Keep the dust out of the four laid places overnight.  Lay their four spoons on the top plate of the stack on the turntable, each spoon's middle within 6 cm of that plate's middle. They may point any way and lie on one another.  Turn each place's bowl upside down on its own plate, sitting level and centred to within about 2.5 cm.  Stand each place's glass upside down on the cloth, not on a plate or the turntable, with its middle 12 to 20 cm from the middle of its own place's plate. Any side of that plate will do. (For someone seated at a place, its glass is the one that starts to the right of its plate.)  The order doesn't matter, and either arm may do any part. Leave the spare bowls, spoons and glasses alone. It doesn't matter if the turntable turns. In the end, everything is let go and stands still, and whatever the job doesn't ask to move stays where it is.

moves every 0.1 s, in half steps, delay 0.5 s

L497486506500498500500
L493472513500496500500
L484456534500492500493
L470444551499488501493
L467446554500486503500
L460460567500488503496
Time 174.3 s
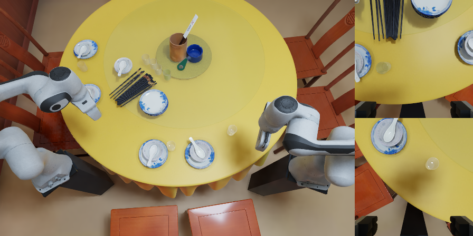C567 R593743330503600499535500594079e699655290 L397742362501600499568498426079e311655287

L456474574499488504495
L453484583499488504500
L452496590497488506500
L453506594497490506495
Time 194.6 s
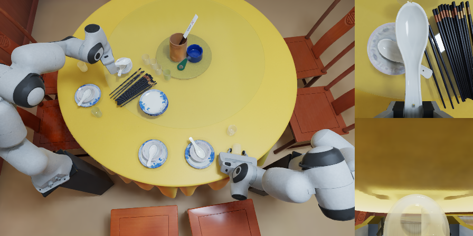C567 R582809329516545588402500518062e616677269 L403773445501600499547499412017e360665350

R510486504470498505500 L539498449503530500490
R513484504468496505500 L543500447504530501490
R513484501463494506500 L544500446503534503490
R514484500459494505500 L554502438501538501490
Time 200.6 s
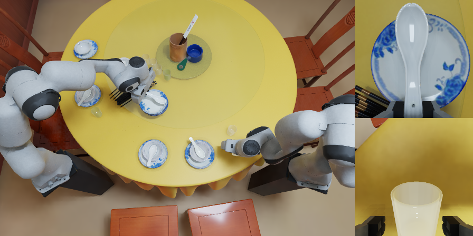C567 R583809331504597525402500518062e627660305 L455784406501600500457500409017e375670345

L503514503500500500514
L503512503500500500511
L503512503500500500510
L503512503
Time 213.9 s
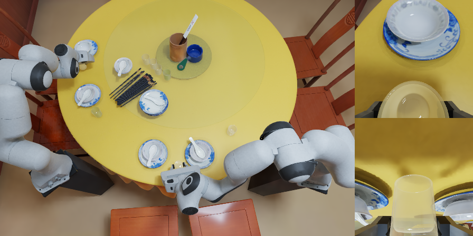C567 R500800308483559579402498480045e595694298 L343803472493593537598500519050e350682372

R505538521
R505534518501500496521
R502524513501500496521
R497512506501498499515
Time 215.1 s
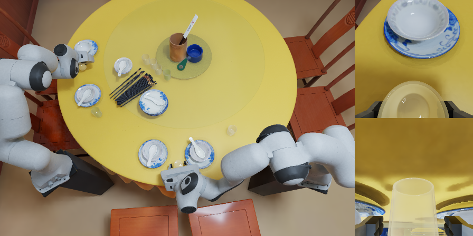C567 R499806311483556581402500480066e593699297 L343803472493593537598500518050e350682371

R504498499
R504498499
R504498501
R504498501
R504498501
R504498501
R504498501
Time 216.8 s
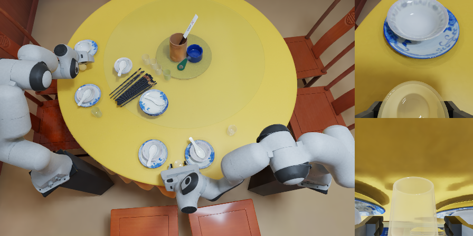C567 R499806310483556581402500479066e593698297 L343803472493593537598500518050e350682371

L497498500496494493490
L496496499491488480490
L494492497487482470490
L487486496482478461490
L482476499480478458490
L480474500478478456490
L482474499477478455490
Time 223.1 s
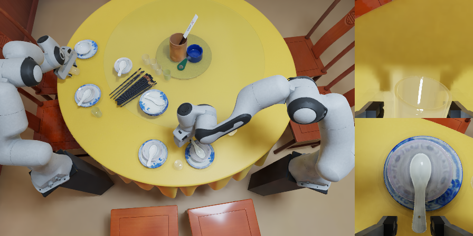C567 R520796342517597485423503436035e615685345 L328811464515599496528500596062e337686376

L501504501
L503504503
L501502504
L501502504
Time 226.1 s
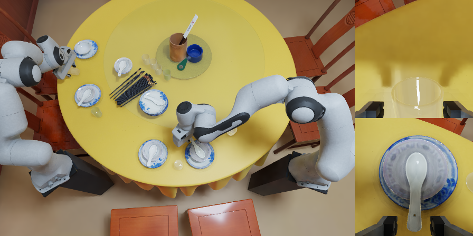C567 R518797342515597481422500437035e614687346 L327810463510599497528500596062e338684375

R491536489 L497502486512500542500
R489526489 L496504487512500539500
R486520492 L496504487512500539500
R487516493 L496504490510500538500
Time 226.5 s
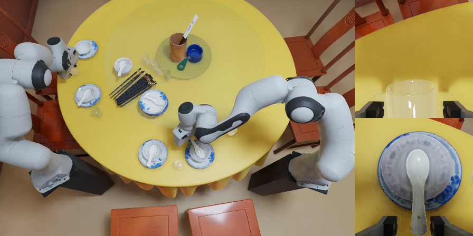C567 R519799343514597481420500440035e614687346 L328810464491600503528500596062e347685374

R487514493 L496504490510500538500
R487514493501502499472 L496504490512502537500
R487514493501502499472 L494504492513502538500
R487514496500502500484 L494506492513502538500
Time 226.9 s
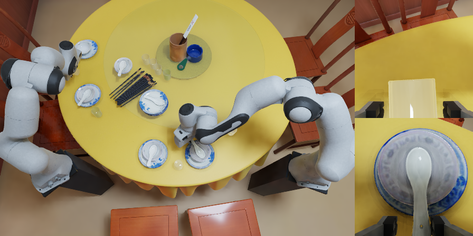C567 R520803342514597480420499440035e614689347 L329811463470595508528500596062e360688372

R487512499500500500490 L494504492513500538500
R490512502500500500490 L493504493512500534500
R493510502500500500490 L491502494509500528500
R496494501 L490498496506500520500
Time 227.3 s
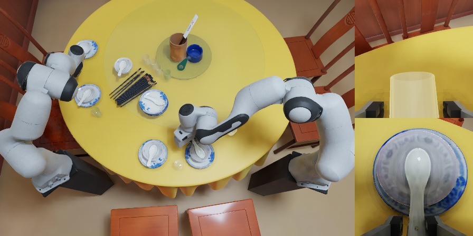C567 R520803341514597480420500441020e614689346 L329811463452587513528501596062e374694370

R497480500 L489496497504500513500
R500462500 L487492499503500508500
R500450500 L490490499
R504442501 L493490499
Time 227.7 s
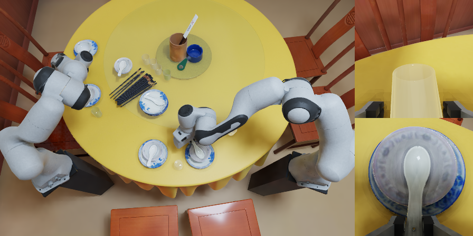C567 R519804341514597480419500441017e613690346 L330813462439577517528500596062e384702366

R509440503 L497494497
R513440501 L499498496
R516448501 L500500494
R518450501 L498502493
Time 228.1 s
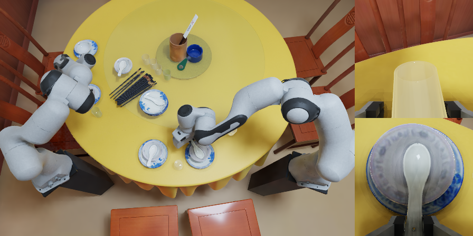C567 R518804341514597480419499441017e612690346 L329813462435573519528500596062e388705365

R520452500 L498500493
R520450500 L497500494
R520448500
R520452500 L499498499499500499477
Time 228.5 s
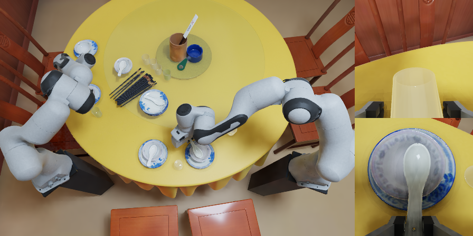C567 R516800341513597481419499441017e613689346 L328812463433572520528500596062e388705365

R521458498 L501498499499500499477
R521464498 L503500500499500499491
R521468495 L503500500500500497493
R521468495 L503500500500500497493
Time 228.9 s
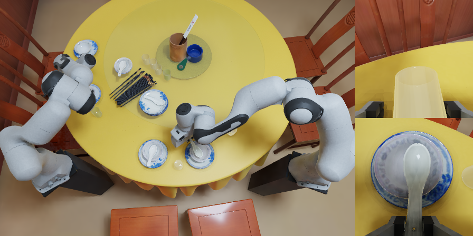C567 R516798341513597481419499441017e613688345 L328812462433572519528500596062e388706364

R521468495 L503500500500500497493
R520470497
R517478500
R516490498
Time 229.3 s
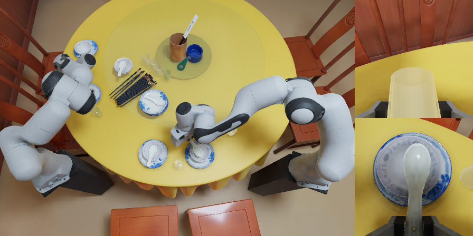C567 R516796341513597482420500441017e614687345 L328812462433572519528500596047e388706364

R511500497
R506504497
R499506499
R496504501
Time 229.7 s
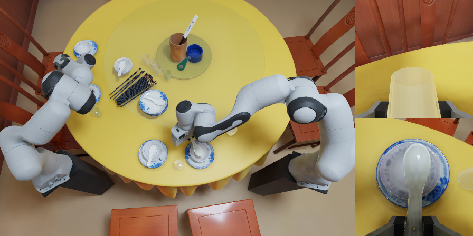C567 R517793341514597480419500442017e615686345 L328812462433572519528500596047e388706364

R493502502
R493502502
R493502502
R493502502
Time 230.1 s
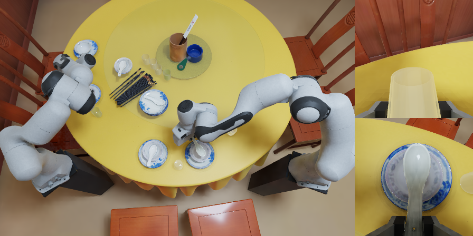C567 R519792341515597480419501441017e616683344 L328812462433572519528500596047e388706364

R494502503
R496502501
R496504501
R496504501
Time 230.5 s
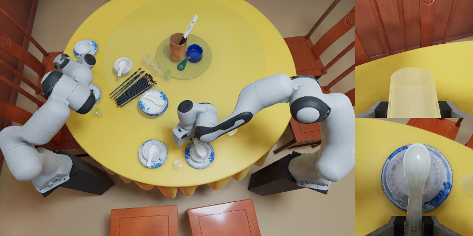C567 R519792341515597480419500441017e616683345 L329812462433572519528500596047e388705364

R497504500
R497504500
R497504500
R497504500
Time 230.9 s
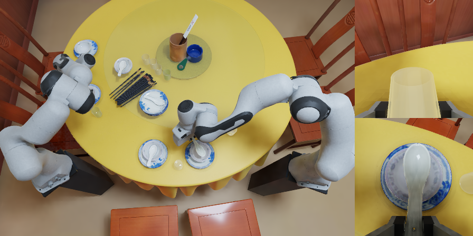C567 R519792341514597480419500441017e616684345 L328812462434572519528500596047e388705364

R497502500
R497502500
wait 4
R497496503503506500490
R496490504503512500490
R490482510507526501490 L500492500
R486474514510538501490 L501486501497500500490
R482468521514548500490 L503476500489502492490
R481464526514554500490 L506466500481502485490
R478462529514556500490 L507462498471502475490
R476462530514558500490 L510460498464502468490
R475466531514560500490 L513460501461502462490
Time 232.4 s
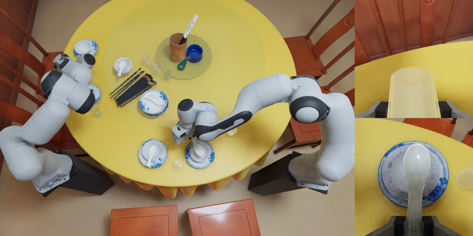C567 R517792342512597479416499446017e616684345 L328812462434572519528500596047e388705364

R474470533514560500490 L516462504460504461490
R471472533513560501490 L520466505460506458490
R471474533511560503490 L521472504460506458490
R471476533511560503490 L524480504461508460490
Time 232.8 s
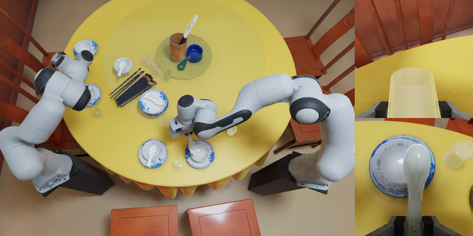C567 R514789346507598481406500465017e616683344 L329810462438576516531505595047e385700365

R471476533509560503490 L524484504461508460490
R468478533507560504490 L527490504464508460490
R468478533507560504490 L526494505465508458490
R465482533506560506490 L526496505465510458490
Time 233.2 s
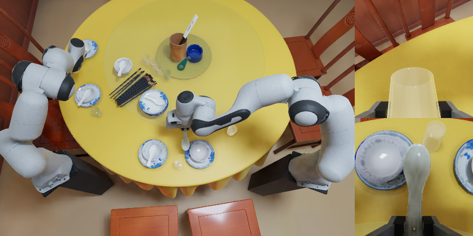C567 R509786351501599485400500493017e615683342 L331805462454589502536516592047e371689368

R465484533506560506490 L523498505467510457490
R462488533503560506490 L523502505468510455490
R459492533502560507490 L523508508468508455490
R458494535500560508490 L521518510468508455490
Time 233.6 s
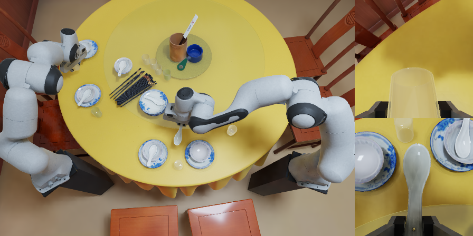C567 R505783357495599489402498521017e614683341 L336801462474596487544524586047e360685371

R457496536500560508490 L520526511470510454490
R457496536500560508490 L519532512472510454490
R454496536499560510490 L519536512472508454490
R454498536499560510490 L517538511474508452490
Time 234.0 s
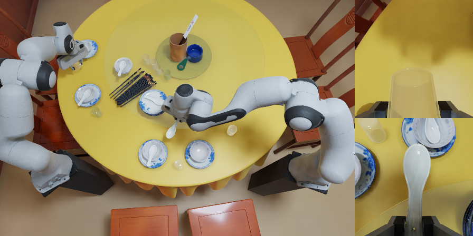C567 R500781364489599494414493551017e612684339 L341798462498596472556524579047e350686375

R454498536497560511490 L516538513475508451490
R454500536497560511490 L513542510477506452490
R454500536496560513490 L510544510477506452490
R452500537496560513490 L507548507481504459490
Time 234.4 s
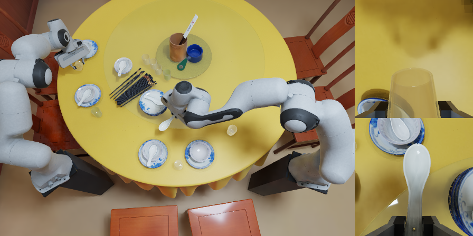C567 R496780369484599497430491571017e610686339 L344797463517591461565519574047e344691378

R452500537495560514490 L504552507484504468490
R452502537495560514490 L501550504488504480490
R452502537495560517490 L501544501490502490490
R452504537495558517490 L503532500491502497490
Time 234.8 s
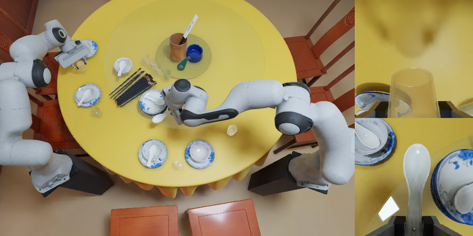C567 R490780375478598502456488589017e606691338 L348799463540577451572507569047e335702384

R452506537493558516490 L503524497492502500490
R455510537492556517490 L500518494492502500490
R457510533493552516490 L498518493492502500490
R462510527495544514490 L497520492492500500490
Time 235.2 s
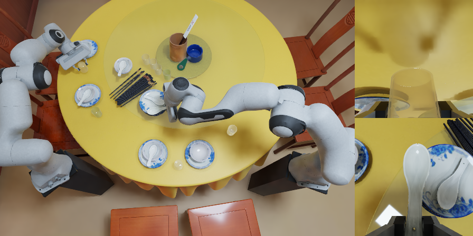C567 R485780380474596506480489597017e604695337 L348803464550568447573499568047e330713387

R468510522496538513490 L497522489490500502490
R472510517496532513490 L497522492492500500490
R475510515496530510490 L497516494493500502490
R478510514496530510490 L497508500
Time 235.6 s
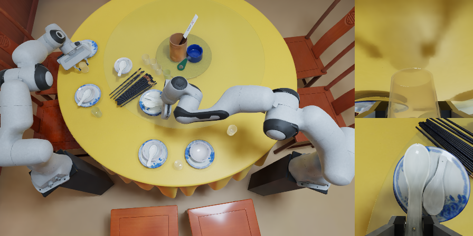C567 R479781386469594511511492599017e600701337 L349804466551567447574497568047e330716387

R482506510497522509490
R483506509497522509490 L500494503500498503520
R485506510497522509490 L499492501500500503520
R487504507499518507490 L499494499500500503517
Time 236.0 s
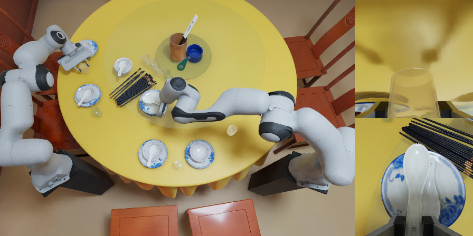C567 R476783389466593514526495596017e598706337 L349806464551566445574498567047e330718388

R489500506500512506490 L499496496
R492498503500510503490 L499500496
R493496504500508503490 L500500494
R494496503500508503490 L500500494
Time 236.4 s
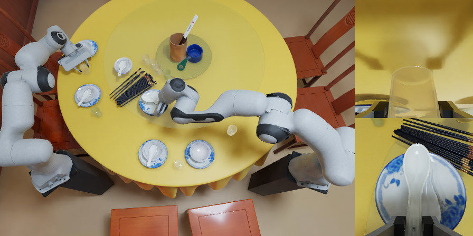C567 R474785390465592515536498593017e597710336 L349807465551565444574500567058e329721388

R494496503500506503490 L500500494
R496498501 L500500494
R496500501 L500498494
L501498496
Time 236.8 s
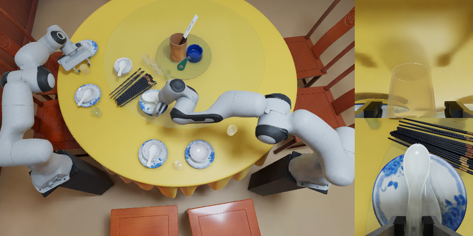C567 R473785391464592517540499592017e597711336 L349807465551565444574500568066e329721388

hold
hold
hold
hold
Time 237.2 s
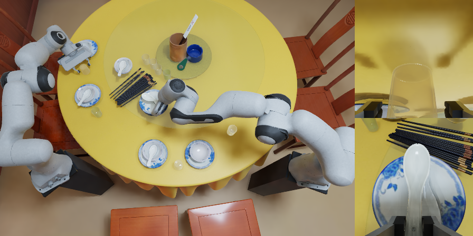C567 R473785391463591517542500591017e596712336 L348807465551565444574500568066e329721388

L497504503
L499504501
hold
hold
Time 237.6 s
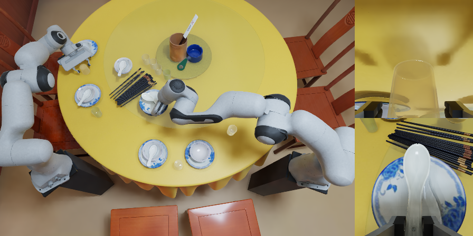C567 R473785391463591518543500590017e596712336 L349806464551565443574501567066e330720388

hold
hold
R500508497
R501516496
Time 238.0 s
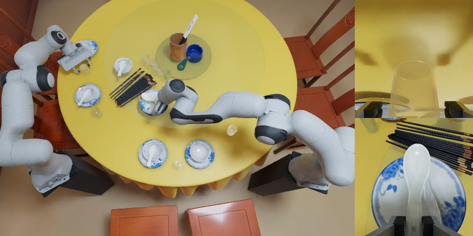C567 R473785391463591518543500590017e596712336 L348807464550565444574501568066e330719388

R500530494
R498542493
R498542493
R497534497
R496520499
R496506501
R497500500500500500514
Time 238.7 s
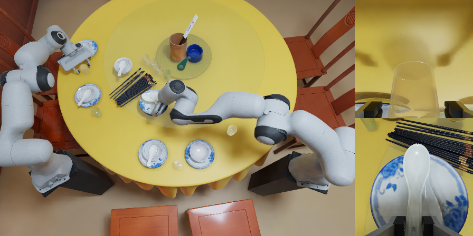C567 R473787391463591518542500591017e596713336 L348807464550566444574501567066e330719388

R499500501500500500510
R500500500500500500509
R500502500
hold
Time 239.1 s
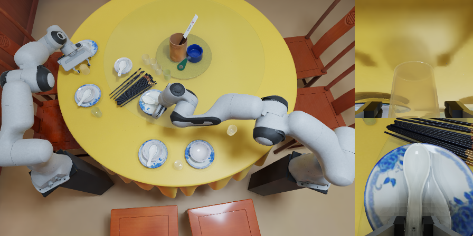C567 R473792390463591517542500591017e595716336 L348807464550566444574501567066e330719388

hold
hold
hold
hold
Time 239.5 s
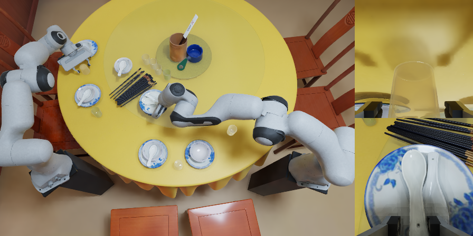C567 R472792390463591517542500591027e595716336 L348807464550566444574501567066e330719388

hold
R500486500
R501474499
R503446491499504499500 L496492507
R507422484496508499500 L490484513
R508424483496510496500 L489482514
R513416455490520493500 L476464524501500499500
R519416429486532492500 L468448533501500499500
R518434406484536490505 L464444537508502497492
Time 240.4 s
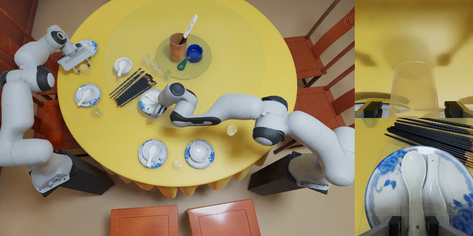C567 R472791391462591518542500591026e595716336 L348807464550566444574501567066e330719388

R521450395484538490505 L465448539514504497492
R525466394484538490505 L469456534517506497500
R531482427487528490500 L483472520511506497505
R533492432490528490500 L485476519515508496490
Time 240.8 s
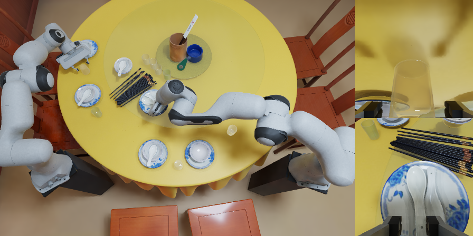C567 R470782389461590518546502589026e596712335 L347804466551566445574499567066e329719388

R532496430489532492500 L485478521521508495490
R527498418489536492500 L481474529527510495500
R526496430491528492500 L483476520523508497506
R524498426491528492506 L482478521523508497491
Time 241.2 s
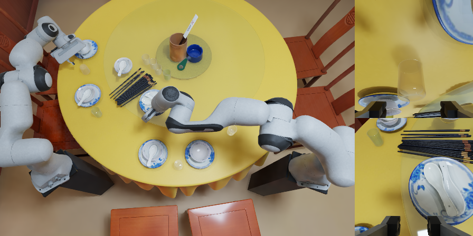C567 R467773373465592518562508578029e595704327 L342796473551570450574493566057e326720388

R526500425491530492506 L481482523524508498491
R524504418490534493500 L478484526528510497500
R526502436491528492500 L483488517521508498505
R524506432493528493500 L482490519521508498494
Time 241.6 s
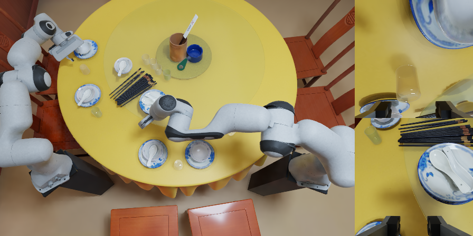C567 R466773363469593519573511567029e594702321 L339793477551574457577484562047e326719388

R523510430493532493500 L481492523525510500494
R520514422493536493500 L478494529528512500500
R520514439494528494500 L483492520520508500500
R516520438494530494500 L483496520521510501500
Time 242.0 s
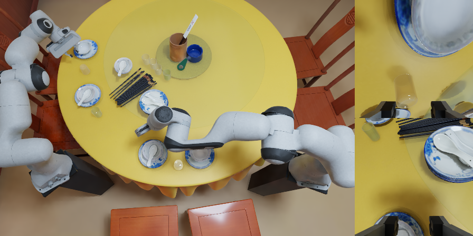C567 R465774350472594519582513556033e593701315 L336791482550579465579475556037e325717387

R515528436496532496500 L481498526524510501500
R510534429496536496500 L479502530528512502500
R509528445497528494500 L485500521521510501500
R505534443499530496500 L486506520521510501500
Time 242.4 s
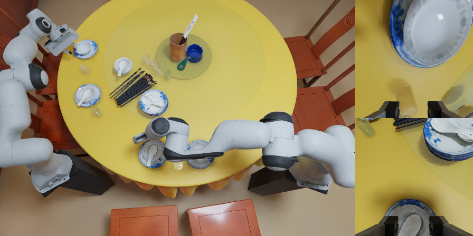C567 R465775339475595520589514544033e592701309 L333791487548584474581468549030e325715387

R499538443497534497500 L486510523524512504500
R495544439499538499500 L483514529527512504500
R497536455500528497500 L488512519520510503500
R494542463501526499500 L492514514518510504500
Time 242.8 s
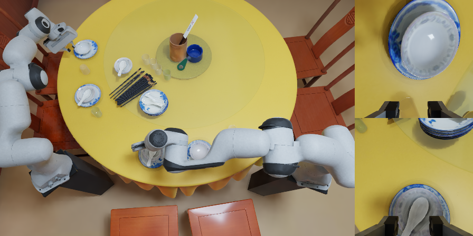C567 R465779327479595521594515530033e592703304 L330791492546587483584463540030e324715387

R495542473501526499500 L495518511518510504500
R495542482500526500500 L496520510518510504500
R496538485499522499500 L497518506514508503500
R497532489500520497500 L500514503511506503500
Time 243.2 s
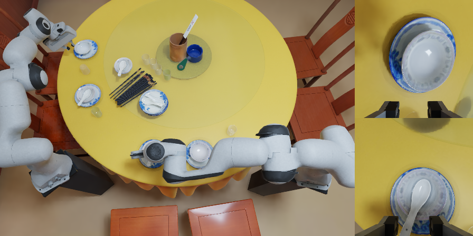C567 R465784317482596522598515515033e590707299 L327793497543590492587461530030e324715387

R498522493500516497500 L500508500509504503500
R499518499501514499500 L501506499507504501500
R500516500501512499500 L504504496506504503500
R501518504501512499500 L504504496504504501500
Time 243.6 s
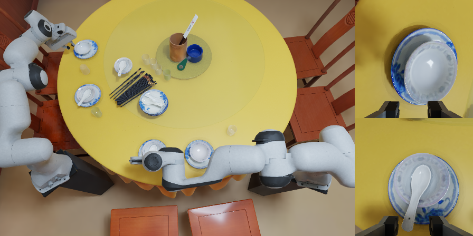C567 R464790311484596524599516504033e589713296 L326796500541591500589460522030e324715387

R501518504501512499500 L506504494504504501500
R501518504500512497500 L506504494504504501500
R503514506500510497500 L506502494
R504510507500508497500 L506498491
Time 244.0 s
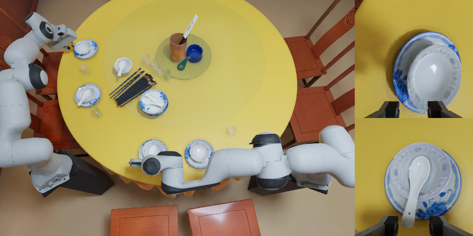C567 R463794308485596525599516497033e588719295 L325798502540592503590460517030e325715387

R504504510501506499500 L506496491
R504500513 L506494491
R504498513 L506494491
R506498511 L504494493
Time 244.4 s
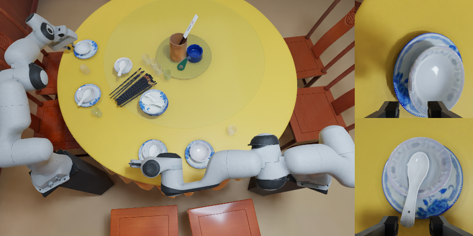C567 R463796307486596525598516494033e588722295 L325799502539592505591461515030e325715387

R507500510 L503496494
R506500506 L501498496
R504502504
hold
